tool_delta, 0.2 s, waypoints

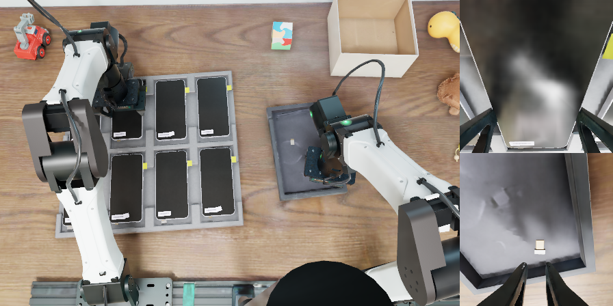R 196 843 235, 0 100 -2, 98 0 -21, 20. L -269 856 405, 2 99 -11, 100 -1 6, 76. Camera 885, -2 94 33, 100 2 0

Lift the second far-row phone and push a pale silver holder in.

R500500500500500500501 L495500508500498500484
